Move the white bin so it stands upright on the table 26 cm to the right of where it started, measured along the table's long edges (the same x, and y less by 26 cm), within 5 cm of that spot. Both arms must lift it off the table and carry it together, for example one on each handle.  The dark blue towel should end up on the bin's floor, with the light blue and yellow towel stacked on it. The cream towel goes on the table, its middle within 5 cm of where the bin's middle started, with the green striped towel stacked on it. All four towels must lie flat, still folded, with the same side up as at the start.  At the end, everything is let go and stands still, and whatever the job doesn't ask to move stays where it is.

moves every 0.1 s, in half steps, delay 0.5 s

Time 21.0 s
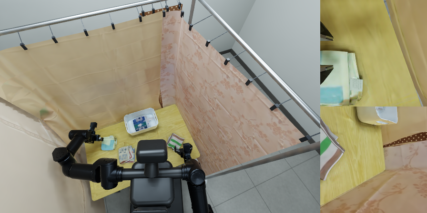C560 R546829346487556582599499517107e559770221 L362852360510598516599490499040e363746292

hold
hold
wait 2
L502520498
L505536495
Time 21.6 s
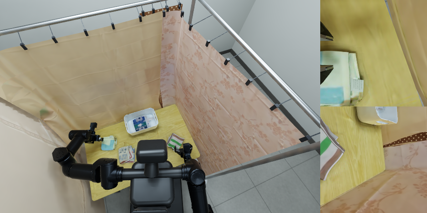C560 R546829346487556582599499517107e559770221 L362852359510598515599490499040e363746292

L507540491
L503522494
L500518498
L498520500
L500522498
L500516498
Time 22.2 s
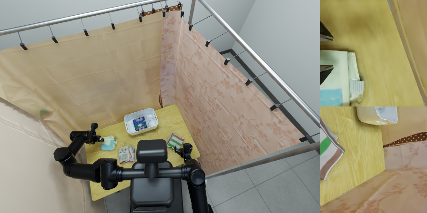C560 R546829346487556582599499517107e559770221 L363856359511598516599489499040e364748292

L500514500
L500514500
L500512500
L500512498
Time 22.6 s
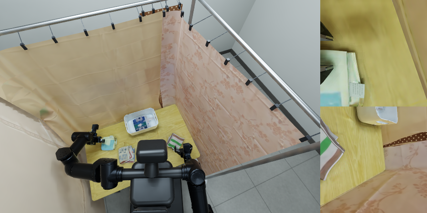C560 R546829346487556582599499517107e559770221 L363860358511598515599489499040e365751293

L500510498
L500508498500500500460
L500506496500500500460
L497506494500500502472
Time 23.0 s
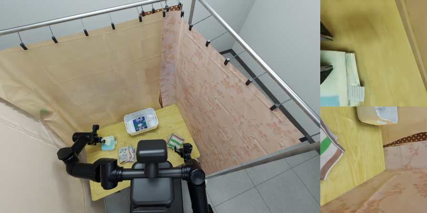C560 R546829346487556582599499517107e559770221 L363863358511598515599489499040e366752294

L501508492498500500490
L501506492498500500491
L501506492498500500491
L503506492
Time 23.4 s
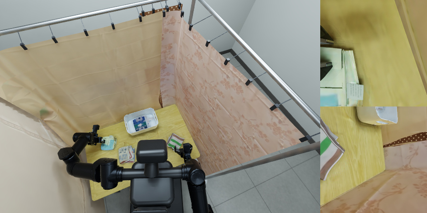C560 R546829346487556582599499517107e559770221 L363864359511598517599489499020e366753294

L503506492
L501506492
L501506492
L503506492
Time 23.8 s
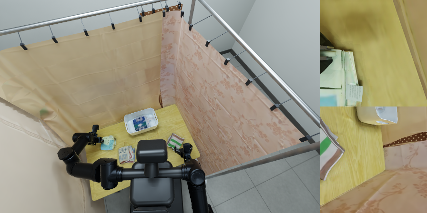C560 R546829346487556582599499517107e559770221 L363864359511598517599489499010e366753294

L503506492
L501506492
L501506492
L501506492
L501506492
L501506492
L501506492
L501506492
L501506492
L503492492497500496491
L503476492497500492491
L500448496500500486491
L498426504502498482491
L493400507503498476491
L497384508502498470491
L495374509502496470492
L497374512504496470492
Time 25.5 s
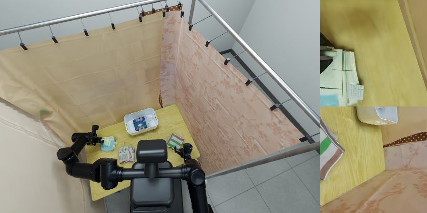C560 R546829346487556582599499517107e559770221 L364861357516598515599484500010e365751293

L506376515504496470492
L512380518503496472492
L533394528503494476492
L544406534502494482492
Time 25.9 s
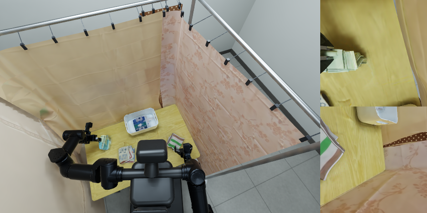C560 R546829346487556582599499517107e559770221 L365842357535592515594465501010e362742290

L556432537503496488492
L560454538505496495492
L560468534502496496492
L561478532e506518515
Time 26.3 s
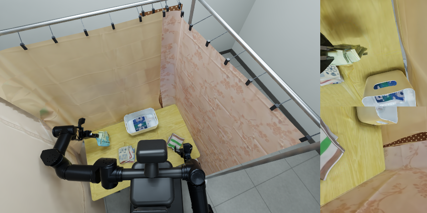C560 R546829346487556582599499517107e559770221 L368818359554583517583445503009e360734289

L564486534500498502492
L569492533
L546494522500498500492
L545494524502498502492
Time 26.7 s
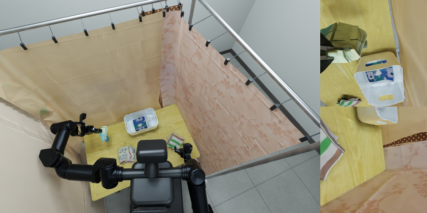C560 R546829346487556582599499517107e559770221 L379806365559578520579439506009e360733290

L555498529500496504492
L571498533500498504492
L550498522
L550496522502500502492
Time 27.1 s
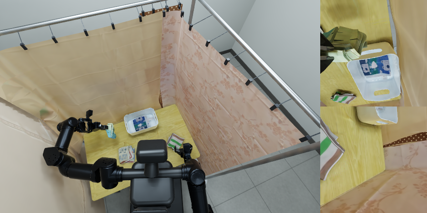C560 R546829346487556582599499517107e559770221 L391804371558579521579440508009e361737293

L557498529500496504492
L573496533500498504492
L550496522
L550496522502500502492
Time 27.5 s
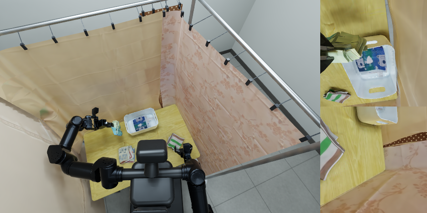C560 R546829346487556582599499517107e559770221 L402804376555580522581442511009e363740296

L557498529502496504492
L573496531500498504492
L550496522
L551494524502500502492
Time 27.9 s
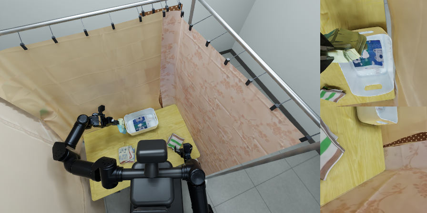C560 R546829346487556582599499517107e559770221 L413804382552582523582444513009e365743300

L557496531502496504492
L575494531500498502492
L552494522
L551494524502500502492
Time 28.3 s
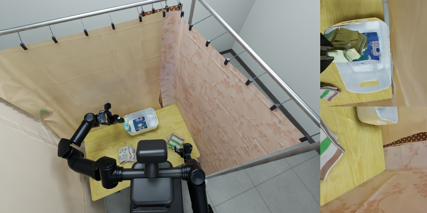C560 R546829346487556582599499517107e559770221 L424804387549584524583447515009e368747305

L555496531501496506492
L571496533500498504492
L552494522
L549494524500498502492e535522528
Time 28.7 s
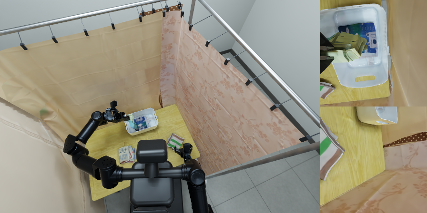C560 R546829346487556582599499517107e559770221 L435804392547585524584449517009e373751311

L555498531499494506492e544524534
L575496533
L547496524502498502492
L545504526502496504492
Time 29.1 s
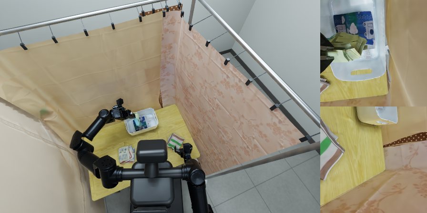C560 R546829346487556582599499517107e559770221 L446804397544586525585451518009e379754317

L553516529499496506492
L565518528499498506492
L553530527499496506492
L547544524499494506492
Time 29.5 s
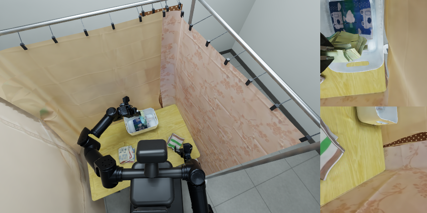C560 R546829346487556582599499517107e559770221 L457804402541587525586453521009e387758324

L536544516497496506492
L529550512497496506492
L520560515499496508492e543522507
L504570502497498508492e532524500
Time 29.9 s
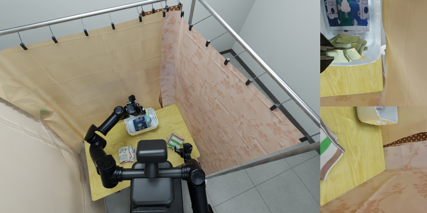C560 R546829346487556582599499517107e559770221 L467807408537589527587457524009e396760329

L491572493495498505492
L477566493497498506492
L473564489497500508492
L465564486495500509492
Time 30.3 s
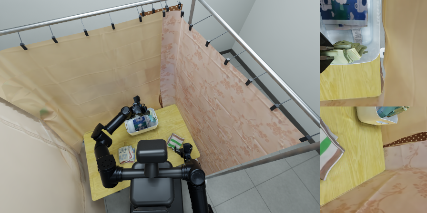C560 R546829346487556582599499517107e559770221 L473817412531591527588461527009e404762333

L475540489497500506492
L465534488497500508492
L451538486496500514492
L453536486494500513492
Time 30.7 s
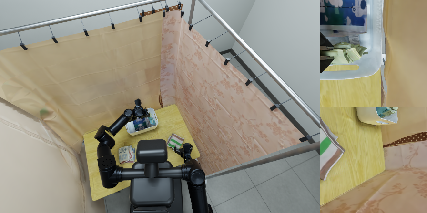C560 R546829346487556582599499517107e559770221 L471831411527593526590466528009e408766332

L452532482494500513492
L442534481494500517492e492510487
L446530483496500516492e494510487
L454528484495498511492
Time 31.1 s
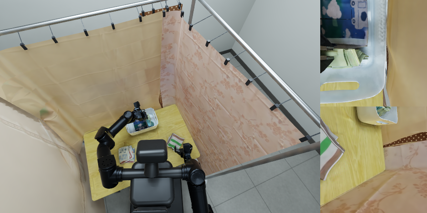C560 R546829346487556582599499517107e559770221 L465839409522595524591472529009e407767331

L450524484494498513492
L450524484496500514492
L461520487497500512492
L471518490497500510492
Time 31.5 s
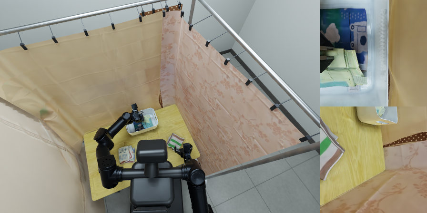C560 R546829346487556582599499517107e559770221 L455846405511597521594483530009e406768329

L477516493497500508492
L481514494497500506492
L484510496
L486508496500500504492
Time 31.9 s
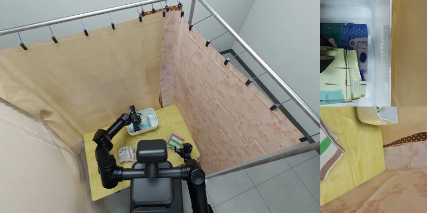C560 R546829346487556582599499517107e559770221 L446851402503598518595491531009e404769328

L486508496
L486510496498500504492
L488508497498500504492
L490506497500500504492
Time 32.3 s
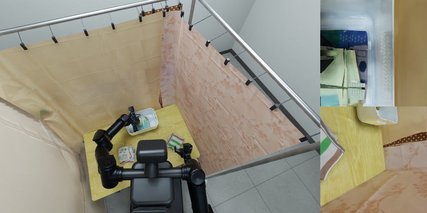C560 R546829346487556582599499517107e559770221 L442854401499599516595496531009e404769328

L492504499
L494502499
L496502500
L496502500
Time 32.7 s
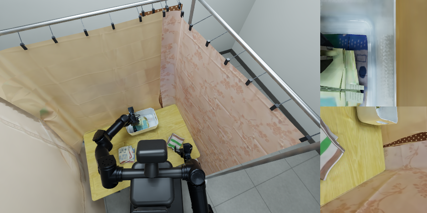C560 R546829346487556582599499517107e559770221 L440856400497599515595498531009e404769328

L496502500
L496502500
hold
hold
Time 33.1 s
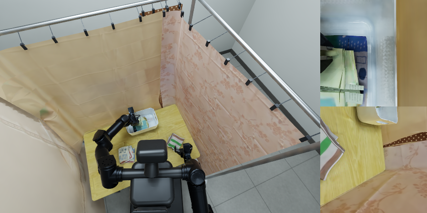C560 R546829346487556582599499517107e559770221 L439856400496599516595499531009e404769328

hold
L498500500500500500520
L500500500500500500520
L500500500500500500516
L502500500500502500505
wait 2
L502496500
L502472500
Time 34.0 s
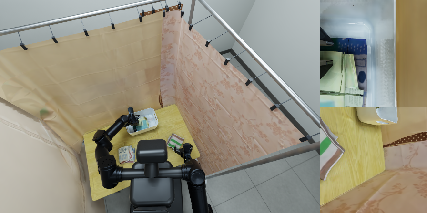C560 R546829346487556582599499517107e559770221 L439856400496599515595499531025e404769327

L502446500
L500414504
L499394506
L499388508
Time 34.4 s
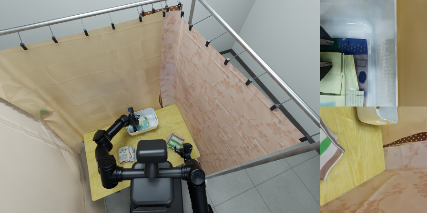C560 R546829346487556582599499517107e559770221 L439857400496599515595500531028e403769327

L499394508
L497438506
L497476506
hold
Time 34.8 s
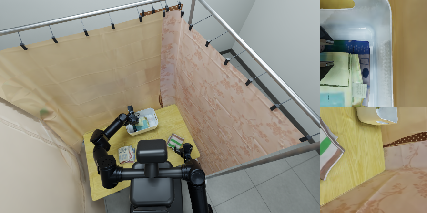C560 R546829346487556582599499517107e559770221 L439845399495599514595500531028e399767327

hold
hold
R480500518498506502460 L490500497502498500524
R460502533496514503460 L483500492506498501524
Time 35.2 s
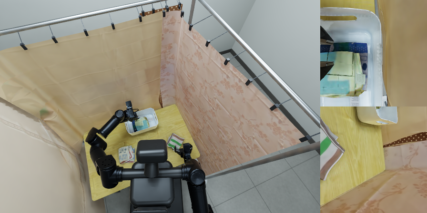C560 R546829346487556582599499517107e559771221 L439829400496599515595499530028e395763326

R439494551499516506460e484552546 L479502489508498499517
R437492555499516506473e489554555 L483502490506500499505
R435494555497514506486 L485502492506500499500e473488487
R435494555497516508493 L485502492508500499500e470486484
R435494555499516508500e460548564 L479500489508500501500
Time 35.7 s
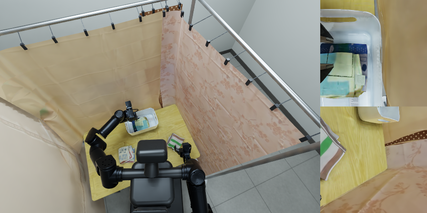C560 R544830347490558581599499513089e558773222 L438828400495598517595499531041e394763326

R435494555499516506500e477544570 L481502490508500501500
R457496539500510502500 L487504490
R455494539500510504500 L487502490504498498500
R449500542495514505500e496532570 L483500492508498497500
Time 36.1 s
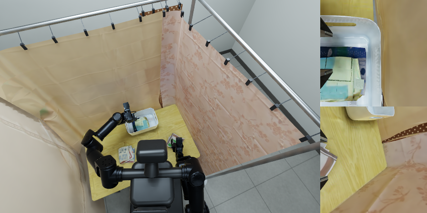C560 R533831356498560580600502500053e552783232 L435829398496598522595497531052e389763322

R437496553497514506500e500536587 L475502489510498499500
R461492542500508502500 L483502490
R459494539500510504500 L487502490504500498500
R451498542498516504500e495520578 L485500492508500499500
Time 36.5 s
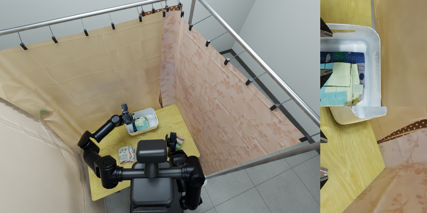C560 R523830365505562579599505489052e546790244 L432829396496596526595496531052e384762318

R437496553498516504500e496520596 L477502489510498499500
R459494541500508502500 L487502490
R459492541500508502500 L487502490504500500500
R453498541498514504500e494504580 L487500492506500499500
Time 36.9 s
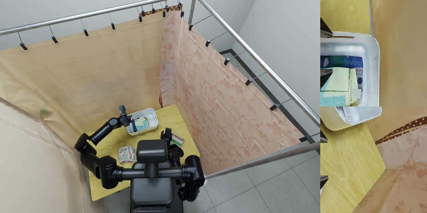C560 R514831372511564576598508479052e545795256 L428829395496595531595493532052e380761313

R446494546500512504500e495502590 L483502490
R459494539500508502500 L487502492504500500500
R468494532500506502500 L491500495506500501500
R471496525500506502500e497494554 L491502495
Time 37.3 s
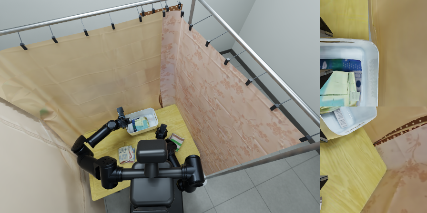C560 R505831379517567573595510469052e543798270 L425829393497593536594491532052e377760309

R477496521500506500500e502494549 L491502495504498498500
R484496518500504500500 L492500497
R486496514 L495502495
R487498510500504502500 L496500498
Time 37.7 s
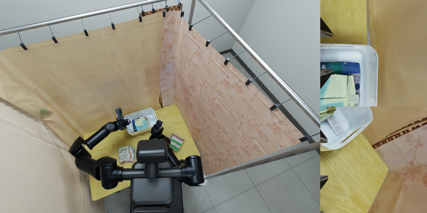C560 R497831386521569569591511461052e542798284 L422829392497592539594490531052e374759306

R489498509e506494531 L496500498502500500500
R489498509e508494531 L496500500
R493496511500502498500 L496500498502500500500
R493498509 L496500500
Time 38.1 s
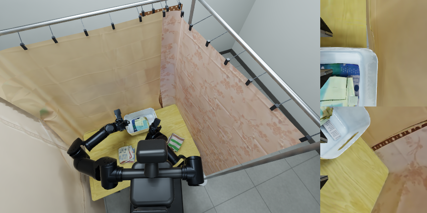C560 R493831390523569568590512458052e541797291 L421829391497591541594489532052e373758304

R493498507
R498498504e506498513
Re507498511
hold
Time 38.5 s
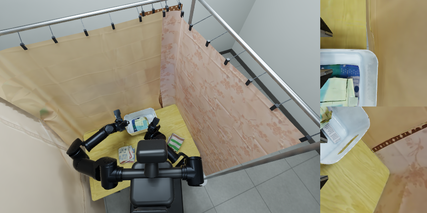C560 R491831391524570567589512456052e541796296 L420829391497591542594489532052e372758303

hold
hold
R502516504 L498516502502500498500
R503532510 L498530502
